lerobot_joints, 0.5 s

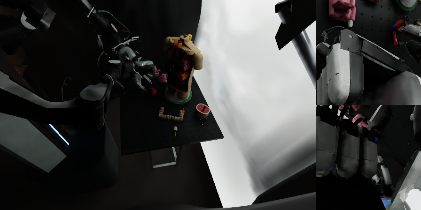R joints -20 -95 60 -94 -38 2, 431 67 55, -15 20 -97, -73 -68 -2, 29, tips 51 106 74, 54 52 79, 28 80 14, 41 79 -2, 54 79 -14. L joints 61 -42 62 49 -45 76, 406 283 43, 12 20 -97, 25 -95 -17, 51, tips 38 -113 76, 38 -36 79, 23 -73 15, 37 -72 0, 52 -72 -12. Camera 352 -564 630, 14 64 -76, 97 -23 -2
{"right_j1.pos": -19.7, "right_j2.pos": -95.0, "right_j3.pos": 59.8, "right_j4.pos": -94.5, "right_j5.pos": -38.0, "right_j6.pos": 2.5, "right_grip.pos": 30, "right_thumb_x.pos": 51.4, "right_thumb_y.pos": 105.8, "right_thumb_z.pos": 74.1, "right_index_x.pos": 53.7, "right_index_y.pos": 52.1, "right_index_z.pos": 78.7, "right_middle_x.pos": 27.6, "right_middle_y.pos": 80.0, "right_middle_z.pos": 14.3, "right_ring_x.pos": 40.7, "right_ring_y.pos": 78.9, "right_ring_z.pos": -1.8, "right_little_x.pos": 54.1, "right_little_y.pos": 78.8, "right_little_z.pos": -14.1, "left_j1.pos": 61.0, "left_j2.pos": -41.9, "left_j3.pos": 61.6, "left_j4.pos": 49.1, "left_j5.pos": -44.7, "left_j6.pos": 75.9, "left_grip.pos": 52, "left_thumb_x.pos": 37.5, "left_thumb_y.pos": -113.1, "left_thumb_z.pos": 75.9, "left_index_x.pos": 38.1, "left_index_y.pos": -35.8, "left_index_z.pos": 78.7, "left_middle_x.pos": 23.3, "left_middle_y.pos": -72.7, "left_middle_z.pos": 15.0, "left_ring_x.pos": 37.4, "left_ring_y.pos": -72.3, "left_ring_z.pos": 0.4, "left_little_x.pos": 52.5, "left_little_y.pos": -72.2, "left_little_z.pos": -12.1}

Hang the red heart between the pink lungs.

{"right_j1.pos": -23.1, "right_j2.pos": -94.4, "right_j3.pos": 64.8, "right_j4.pos": -96.8, "right_j5.pos": -26.6, "right_j6.pos": 10.5, "right_grip.pos": 25, "right_thumb_x.pos": 51.3, "right_thumb_y.pos": 106.3, "right_thumb_z.pos": 74.2, "right_index_x.pos": 53.7, "right_index_y.pos": 51.7, "right_index_z.pos": 78.8, "right_middle_x.pos": 27.7, "right_middle_y.pos": 80.0, "right_middle_z.pos": 14.3, "right_ring_x.pos": 40.7, "right_ring_y.pos": 78.9, "right_ring_z.pos": -1.8, "right_little_x.pos": 54.1, "right_little_y.pos": 78.8, "right_little_z.pos": -14.1, "left_j1.pos": 61.0, "left_j2.pos": -41.9, "left_j3.pos": 61.6, "left_j4.pos": 49.1, "left_j5.pos": -44.7, "left_j6.pos": 75.9, "left_grip.pos": 57, "left_thumb_x.pos": 37.6, "left_thumb_y.pos": -112.7, "left_thumb_z.pos": 75.8, "left_index_x.pos": 38.1, "left_index_y.pos": -36.1, "left_index_z.pos": 78.6, "left_middle_x.pos": 23.3, "left_middle_y.pos": -72.7, "left_middle_z.pos": 15.0, "left_ring_x.pos": 37.4, "left_ring_y.pos": -72.3, "left_ring_z.pos": 0.4, "left_little_x.pos": 52.5, "left_little_y.pos": -72.2, "left_little_z.pos": -12.1}
